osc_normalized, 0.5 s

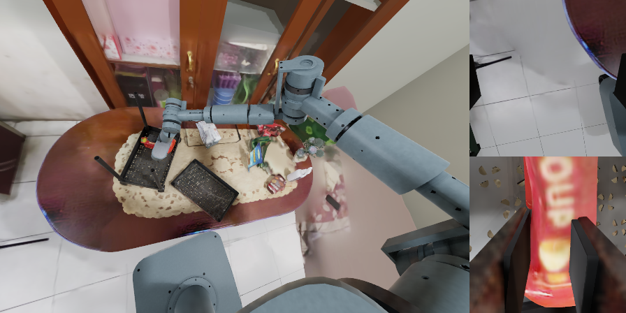R 716 -24 69, 31 13 -94, 82 -53 20, 20. L 592 527 336, 16 -11 -98, -31 -95 5, 87. Base. Head -27 68. Camera 339 -22 785, 30 -40 -86, -34 -89 30

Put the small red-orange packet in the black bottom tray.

[-0.003, 0.007, 0.001, 0.000, 0.000, 0.000, -0.10, 0.000, 0.000, 0.000, 0.000, 0.000, 0.000, -0.99, 0.000, 0.000, 0.000, 0.000, 0.000]
